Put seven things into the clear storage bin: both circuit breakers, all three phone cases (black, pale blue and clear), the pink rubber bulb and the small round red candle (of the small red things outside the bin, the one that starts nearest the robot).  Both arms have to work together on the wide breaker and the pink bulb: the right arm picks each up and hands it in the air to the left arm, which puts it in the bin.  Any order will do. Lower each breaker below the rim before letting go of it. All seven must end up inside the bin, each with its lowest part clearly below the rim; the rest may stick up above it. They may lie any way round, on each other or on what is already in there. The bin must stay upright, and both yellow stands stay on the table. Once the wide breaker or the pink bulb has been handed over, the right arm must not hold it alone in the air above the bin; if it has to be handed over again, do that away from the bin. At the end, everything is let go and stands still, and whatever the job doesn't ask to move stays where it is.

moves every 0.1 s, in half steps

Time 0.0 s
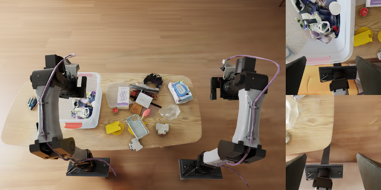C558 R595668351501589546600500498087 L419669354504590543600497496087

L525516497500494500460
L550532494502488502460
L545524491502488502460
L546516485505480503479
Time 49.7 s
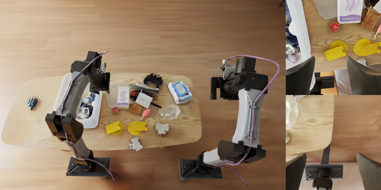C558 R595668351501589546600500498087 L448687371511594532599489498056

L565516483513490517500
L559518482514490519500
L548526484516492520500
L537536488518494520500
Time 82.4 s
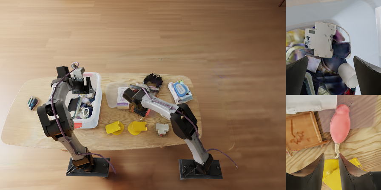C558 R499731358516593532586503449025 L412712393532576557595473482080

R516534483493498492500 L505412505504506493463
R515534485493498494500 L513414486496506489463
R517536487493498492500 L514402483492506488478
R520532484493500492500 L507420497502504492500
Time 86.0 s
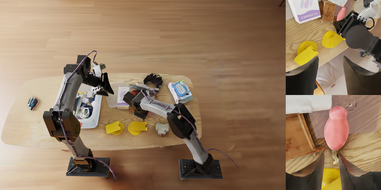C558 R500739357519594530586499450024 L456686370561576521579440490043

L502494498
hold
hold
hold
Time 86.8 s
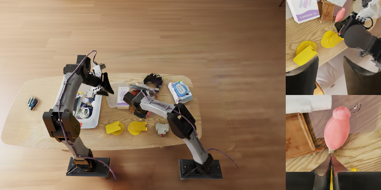C558 R500739357519594530586499450000 L456686370561576522579440490043

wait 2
R498480502504496509500
R496462501507492516500
R488426497513484527500
R478392499516478538500
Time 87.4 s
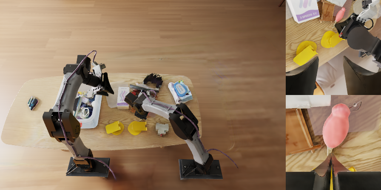C558 R500737356512594532589504454000 L456686370561576522579440490043

R456368503523474546500
R442364504524474550500
R429378499523472548500
R422392494519470545500
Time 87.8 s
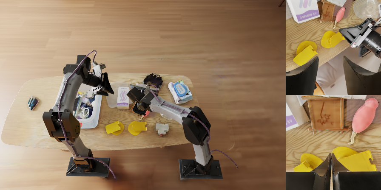C558 R491721358485589543589531467000 L456686370561576522579440490043

R415398494517470545500
R408394489519468545500
R408390493521468547500
R407384496524468550500
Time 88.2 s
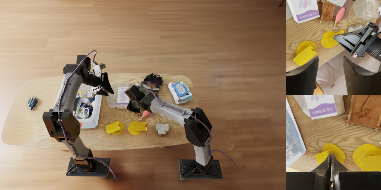C558 R477712359461580546584551482000 L456686370561576522579440490043

R412384500524468550500
R417390497524468550500
R439410491520474541500
R463432484514478532500
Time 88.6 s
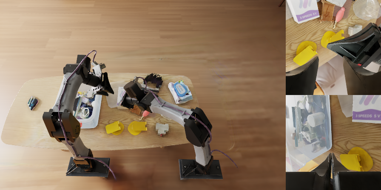C558 R465703362439563548571570498000 L456685370561576522579440490043

R477452481510482522500
R483448484511484523500
R488446489510488519500
R496450489507492514500
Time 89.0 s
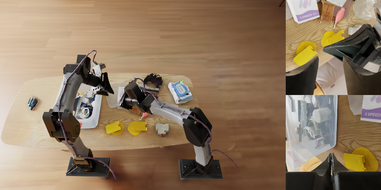C558 R462703361433559545567574503000 L456685370561576522579440490043

R498446491508494512500
R497446493508496512500
R499446494508496512500
R499446496508498510500
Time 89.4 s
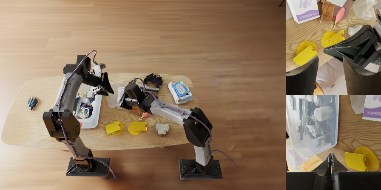C558 R462702360431557545566575504000 L456686370561576522579440490043

R499452496506498509500
R498466498505498507500
R498484500
hold
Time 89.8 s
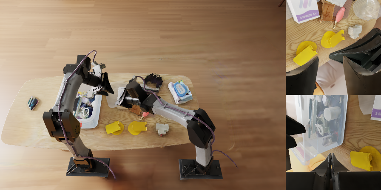C558 R462696360429554545563578507000 L456686370561576522579440490043

hold
hold
R506504501496506491540
R510504500491512484540
R528504502487520475526
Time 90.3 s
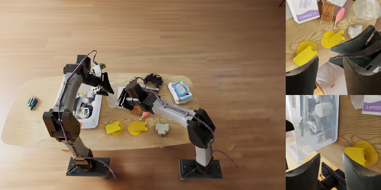C558 R465699358434562543569572502039 L456686370561576522579440490043

R533494507489526473500
R548508506486530468500
R554514507487532466500
R558524508489532465500
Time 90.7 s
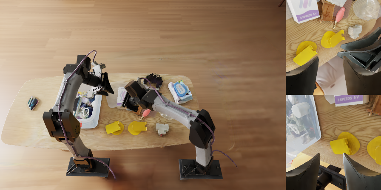C558 R473701356450576541580559488040 L456686370561576522579440490043

R557532510489532463500
R561546511490530461500
R560556515490530459500
R541552519495524468500
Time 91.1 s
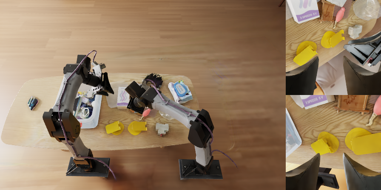C558 R485706353474589539589537473040 L456686370561576522579440490043

R544556526496524469500
R552558525497524467500
R546552522496522469500
R541556527496522471500
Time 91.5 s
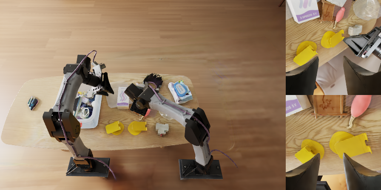C558 R492713353490593536591523466040 L456686370561576522579440490043

R537552528498522473500
R535552526498522473500
R530548523499520475500
R520536523502516482500
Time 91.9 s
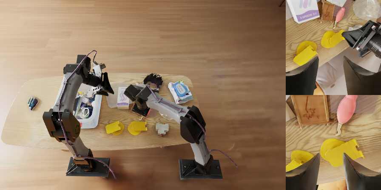C558 R496719354502594533591512459040 L456686370561576522579440490043

R516532522501514484500
R514532521499514484500
R514534519500514482500
R512536519500514482500
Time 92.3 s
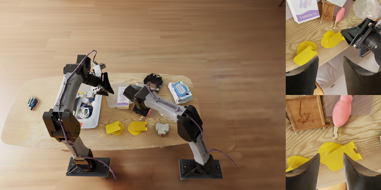C558 R498721354508595531590507456040 L456686370561576522579440490043

R513534517500512482500
R510534519501512484500
R511530517501510486500
R509526514503510488500
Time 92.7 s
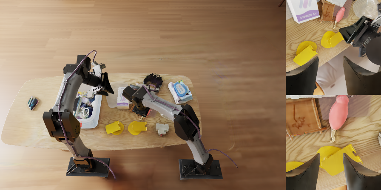C558 R498724355513595529589502454040 L456686370561576522579440490043

R509520514503508488500
R509518514504508491500
R507518516504506491500
R507520514504506491500
